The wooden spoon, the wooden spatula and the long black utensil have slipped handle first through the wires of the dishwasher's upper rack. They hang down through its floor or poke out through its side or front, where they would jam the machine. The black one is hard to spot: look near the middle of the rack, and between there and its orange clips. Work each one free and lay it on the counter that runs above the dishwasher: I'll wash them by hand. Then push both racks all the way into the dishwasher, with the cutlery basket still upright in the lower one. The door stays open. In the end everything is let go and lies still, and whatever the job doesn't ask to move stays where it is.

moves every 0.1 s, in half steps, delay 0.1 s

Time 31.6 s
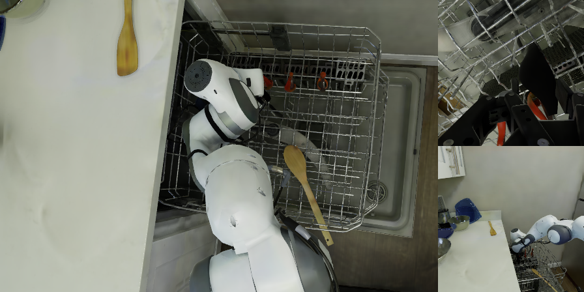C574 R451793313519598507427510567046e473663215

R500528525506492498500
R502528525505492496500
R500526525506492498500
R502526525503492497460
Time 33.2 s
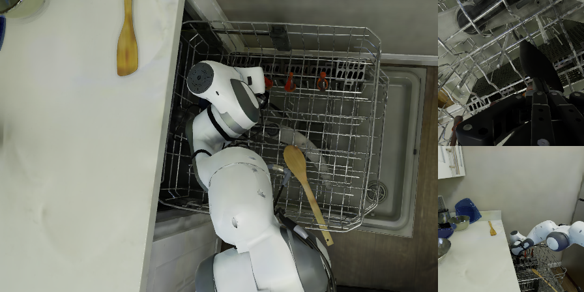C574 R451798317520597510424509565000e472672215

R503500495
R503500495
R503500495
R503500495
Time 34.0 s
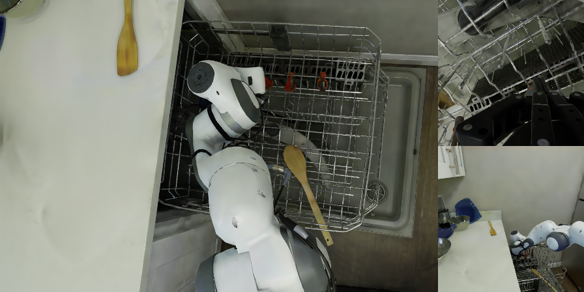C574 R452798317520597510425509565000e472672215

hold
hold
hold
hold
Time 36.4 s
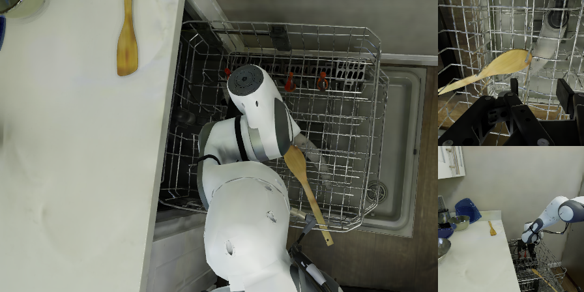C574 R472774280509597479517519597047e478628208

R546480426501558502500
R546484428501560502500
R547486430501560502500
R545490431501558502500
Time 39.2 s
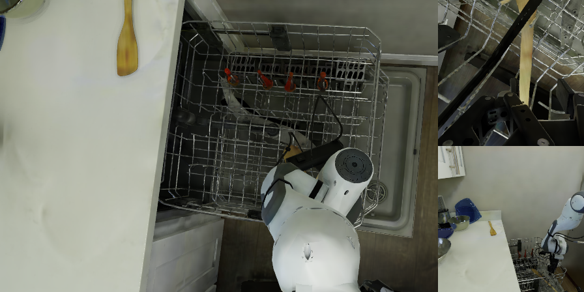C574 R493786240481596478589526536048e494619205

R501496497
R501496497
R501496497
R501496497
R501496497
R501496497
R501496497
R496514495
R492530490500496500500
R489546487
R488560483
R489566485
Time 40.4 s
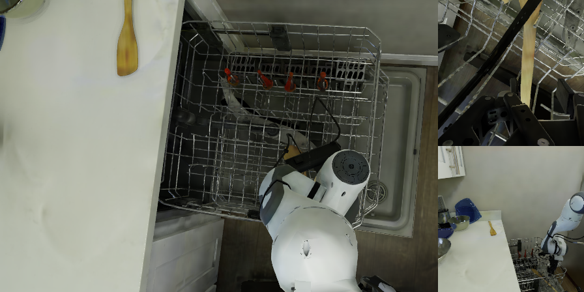C574 R492788239481596478589526537048e494621206

R490570489
R490570495
R489570497
R489570497
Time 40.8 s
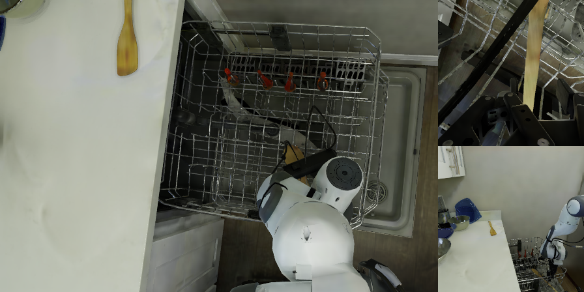C574 R491795236482596477589525537048e494626209

R489570497
R491564497
R491560499
R494546502503498503460
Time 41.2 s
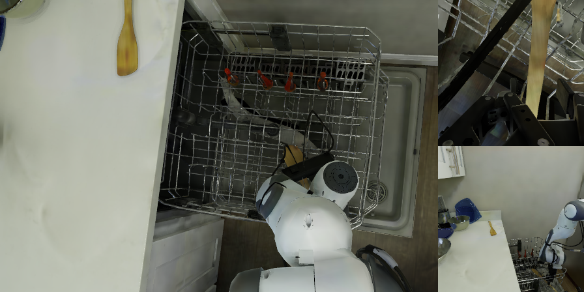C574 R489804234482596477589525537048e494634212

R495534504503498503460
R497522505501498504460
R497516505501498504465
R500512506501498504474
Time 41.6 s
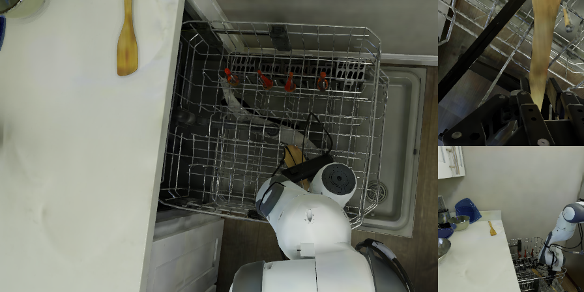C574 R489807233482596477589525537026e495637214

R499512504501498504479
R499512504501498504479
R499512504501498502479
R499506504501496508490
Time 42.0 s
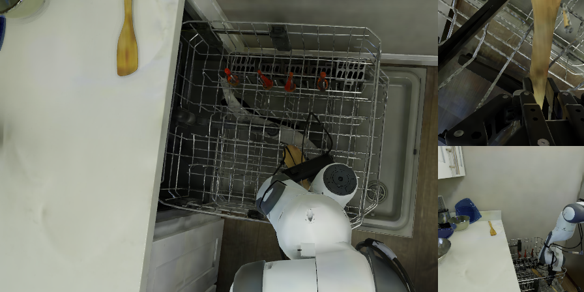C574 R489807234482596478589526538021e495637214

R497502505501496515490
R497496505500494521490
R499492503500494525490
R496482501501494529490
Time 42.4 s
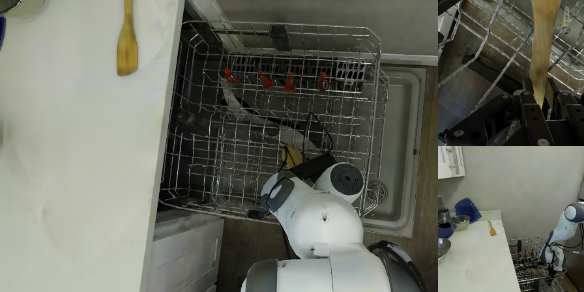C574 R488807234476595478586531540021e500637214

R494474500500492534490
R491466499501492535490
R491460497502490533490
R490452495504490530490
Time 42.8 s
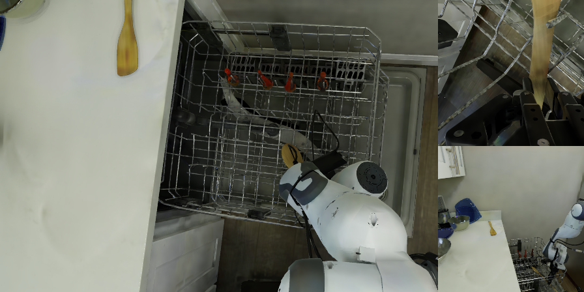C574 R488806235464591479580542543021e510638213

R489446493503490528490
R489438493504490524490
R489432493504492520490
R490430495502494514490
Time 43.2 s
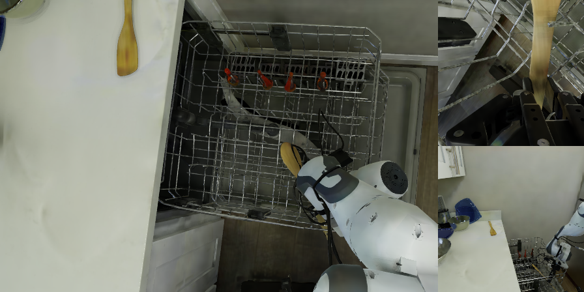C574 R488801237452585480571552547021e520637210

R489430493501496510490
R490442489500496506490
R490452489
R490460489
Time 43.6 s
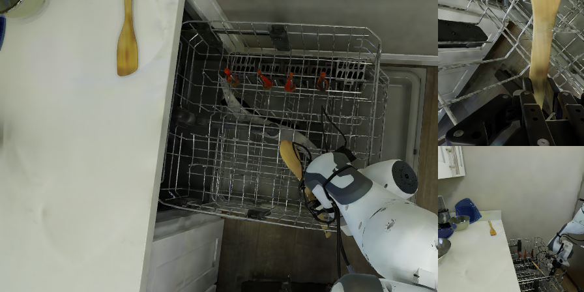C574 R488796238446582482567555550021e523633207

R491468484
R493472477
R497478478
R499484484
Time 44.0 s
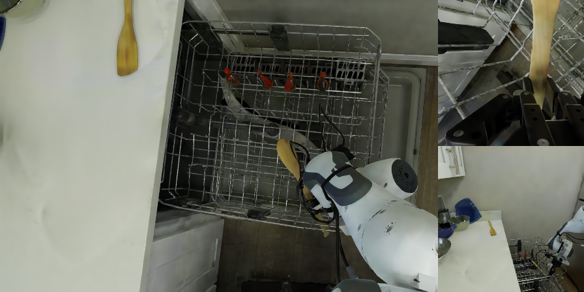C574 R486793238446582481566555551021e522631206

R501490489
R501498496
hold
R503506501
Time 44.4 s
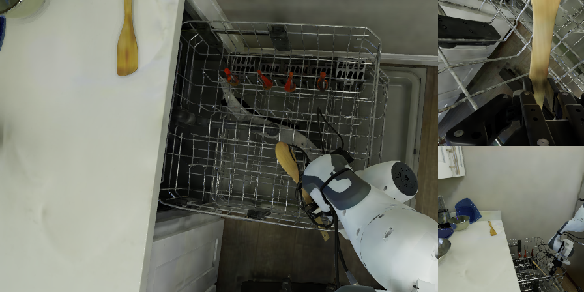C574 R486790236446582481566556551021e522628205

R501506504
R501506504
R501506504
R501506504
R501506504
R499504504
R499504504
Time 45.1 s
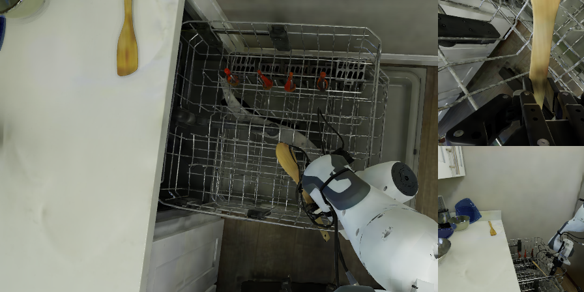C574 R487791236446582480566556551021e522628205

R499504504
R499504504
R499504503
R500504500
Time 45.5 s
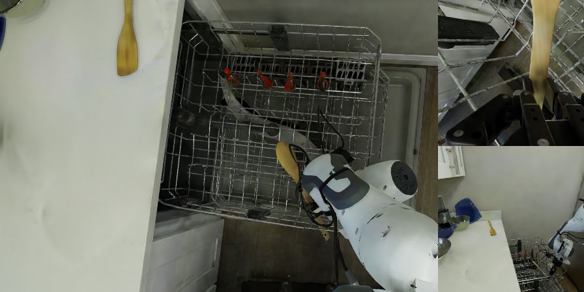C574 R487791237446582480566555550021e521629205

hold
hold
hold
hold
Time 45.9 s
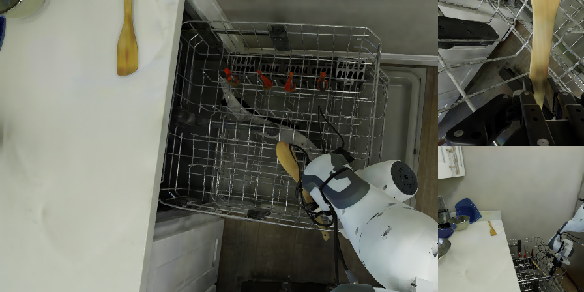C574 R486791237446582480566556550021e522629206

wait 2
R499488515
R497478528501502502490
R493468542
R490460547501504502490
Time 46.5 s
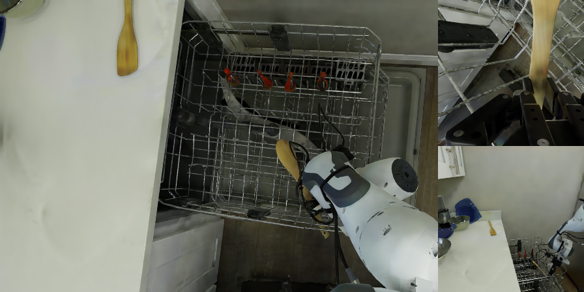C574 R486790239445581481566556550021e521629206

R486450553
R482444556
R478438562
R477436566501502497490
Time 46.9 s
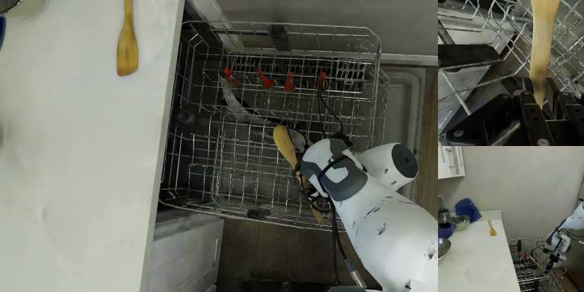C574 R484786246444581482566557549021e520628206

R481438559
R485442551
R491438537
R497434528
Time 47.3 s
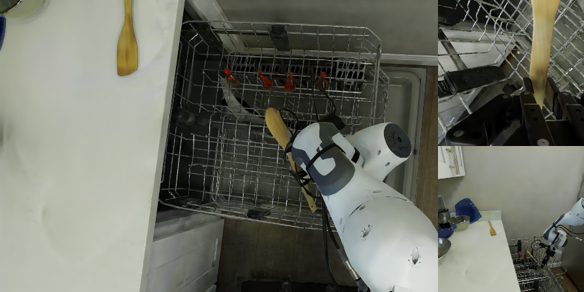C574 R479777257443581484567557549021e515624205

R502450514
R507466502
R510482492
R511492488496498495490
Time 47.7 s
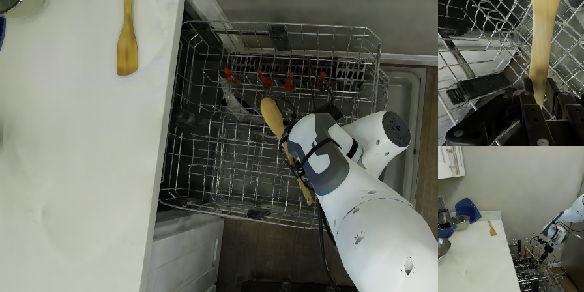C574 R478771261443580484567557548021e514621203

R510494486496498495490
R511494488
R508494491
R504492492
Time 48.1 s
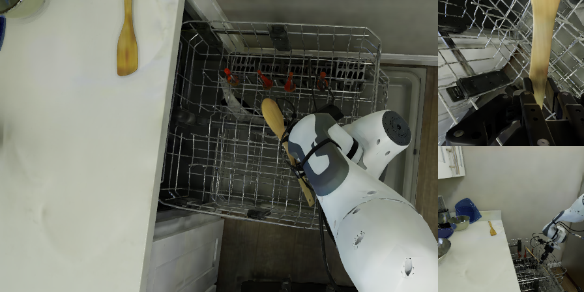C574 R479771261444581483567557548021e513620203

R502494493
R500496494
R501498496
hold
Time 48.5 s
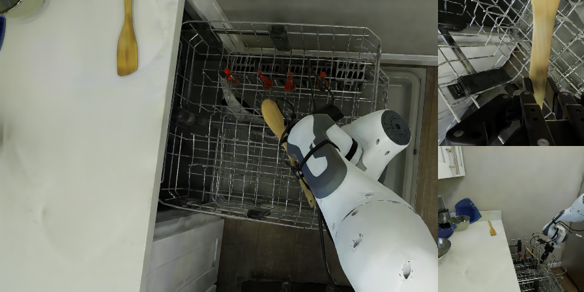C574 R479770260445581483567556548021e513620203

hold
hold
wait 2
R518476505505492496490
R535452510506484492490
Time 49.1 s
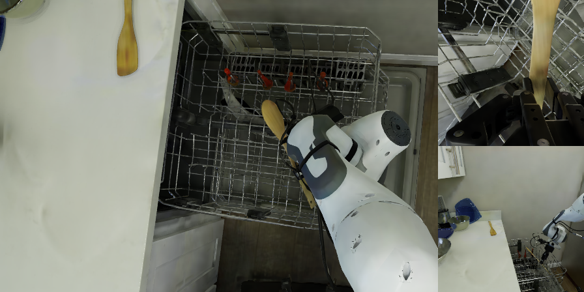C574 R480770260445582482567556548021e513618202

R533408510510476484490
R520372510511470482490
R482352504512466477490
R452346495513464475490
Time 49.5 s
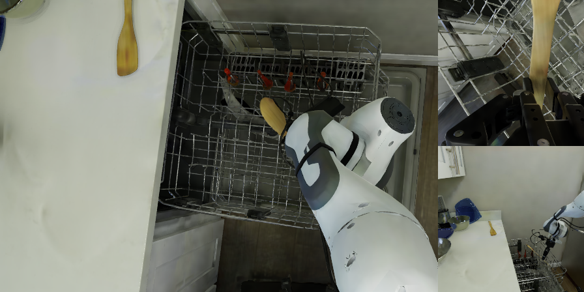C574 R484759262453586480564549559021e509612197

R426358484513464475490
R411370478513464475490
R404386476513464475490
R400396478512464477490
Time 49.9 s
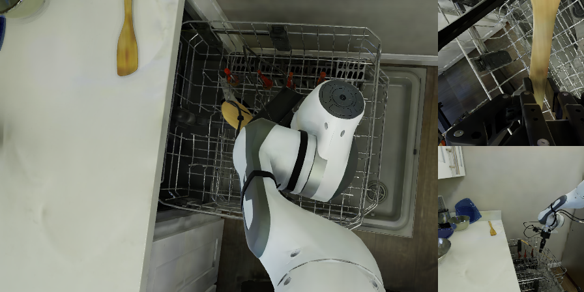C574 R473737262469592478557537573021e499599185

R393404482512464477490
R388410484512464477490
R381418488512464477490
R375422492512464479490
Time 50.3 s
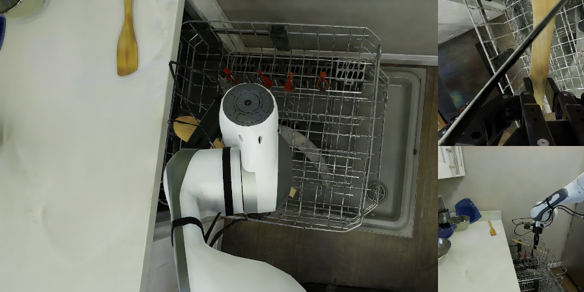C574 R457722259486597479546525585021e490593175

R369428498512464479490
R364434502512464479490
R359444506512464479490
R353452508510464480490
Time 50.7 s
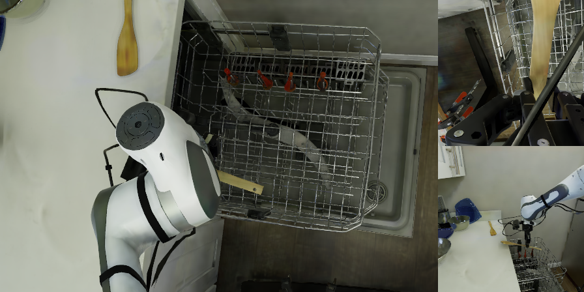C574 R438711256502599485531514594021e484591170

R352466510508464480490
R351480515506466481490
R358500521505470484490
R364514523504472486490
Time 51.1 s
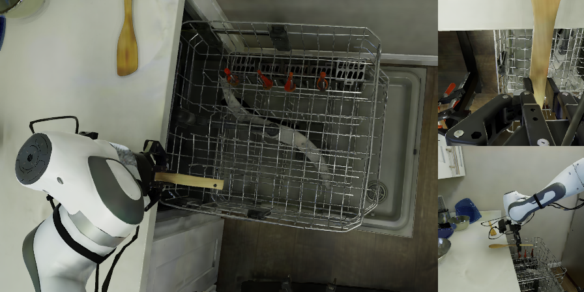C574 R418703254516598494514504599021e477592170

R378530525503476489490
R390540525501480491490
R407546524498486494490
R419548522497492497490
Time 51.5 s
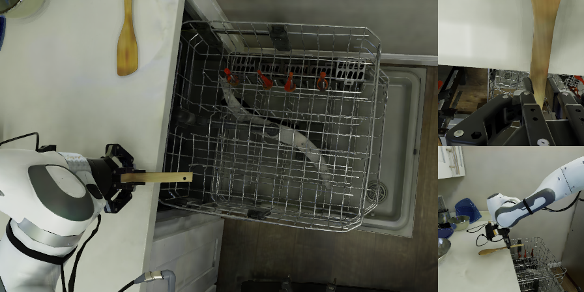C574 R403704254525597501501499600021e470598176

R433544522496496499490
R445538520
R459528517495498504490
R470520516495498504490
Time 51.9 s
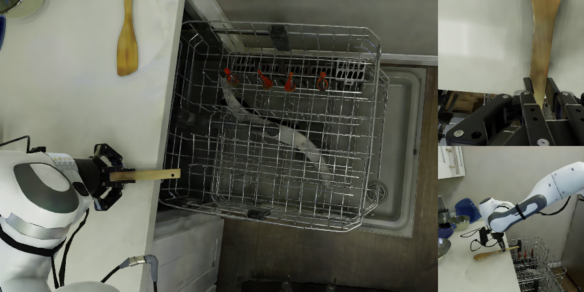C574 R397708255527596502499498600021e465603181

R477516514495500504528
R480514511497498503528
R480516509497498503528
R482516508496498501520
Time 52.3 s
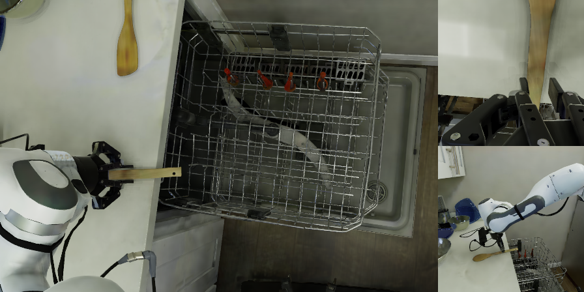C574 R395709256526596501499499600029e464604182

R483516507496498501511
R485514505
R487482504
R489450504
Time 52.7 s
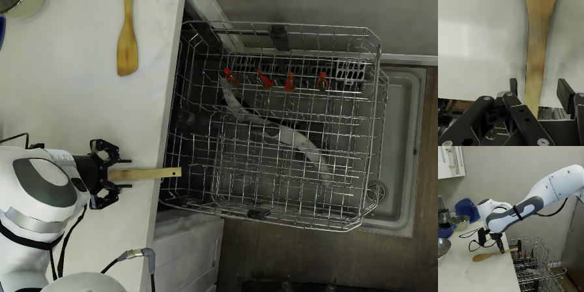C574 R394710257526597501499499600049e463605183

R490424503
R493412498
R496434495497496503500
R499460490495496504500
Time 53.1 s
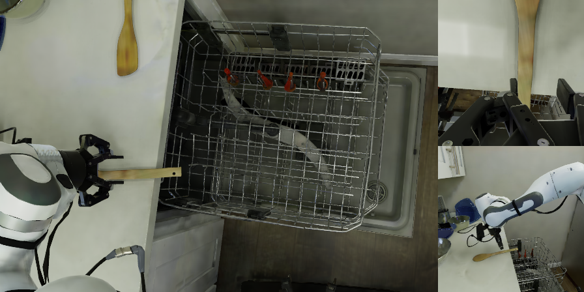C574 R393701259527596502500498600049e463605182

R498484486493496504500
R499496485493496504500
R498498486493496504500
R498498486493496504500
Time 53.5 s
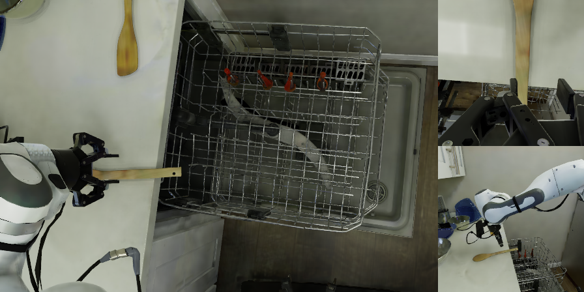C574 R393698259527596502500498600049e464604181

R501498489495498504500
R502498493
R505496496
R506496498
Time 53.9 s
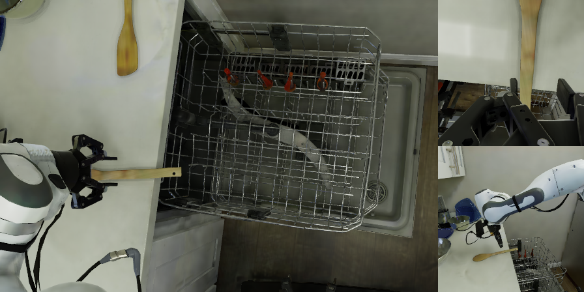C574 R392698257525597500499500600049e464604181

R506498498
R506500498
R503502497
R501502497
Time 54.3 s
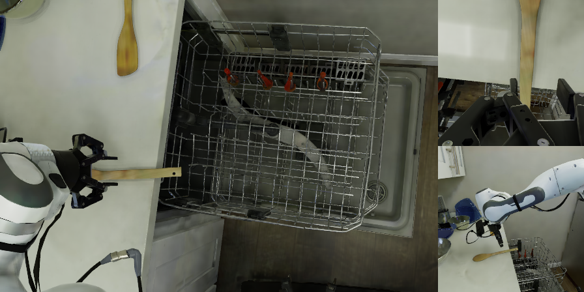C574 R392697258525597500499500600049e464603181

hold
hold
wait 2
R507496502498492501500
R516492503494486502500
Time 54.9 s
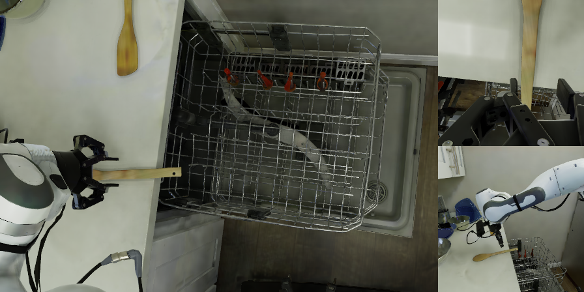C574 R393697257526597500498501600049e464603181

R537488509488474502500
R555486514484466503500
R575492524477458505460
R589500528473456509460
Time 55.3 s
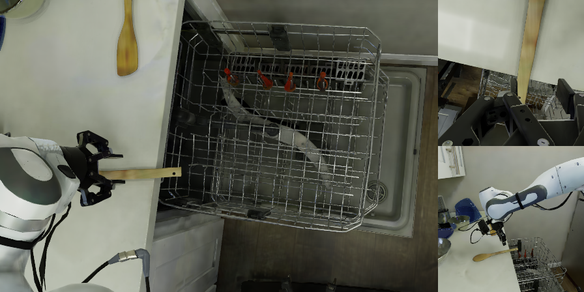C574 R398696259524597498486506599047e467602181

R600512535468456512460
R605522538467456515464
R606532541466458519473
R606538541466460524482
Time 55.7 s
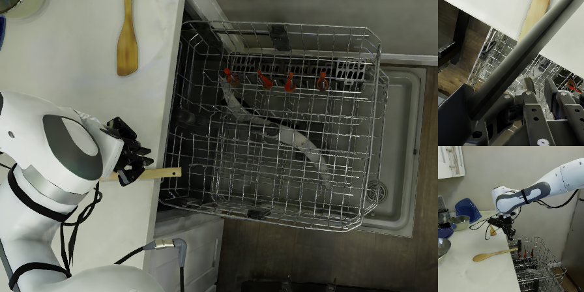C574 R414697265520597488464519591013e474601183

R607544543467462529491
R605552546469462533500
R607558545472464536500
R605562546473466540500
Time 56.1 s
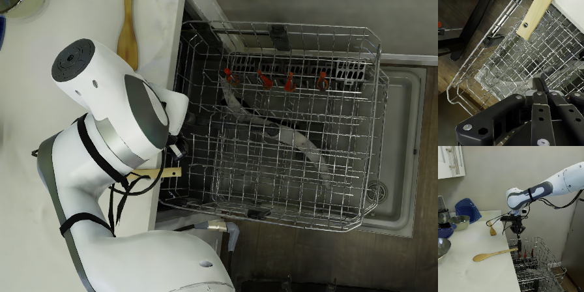C574 R432703271509596475444526579000e482602187

R605564546478468543500
R606564548481470546500
R605564550486472549500
R605564552491474551500
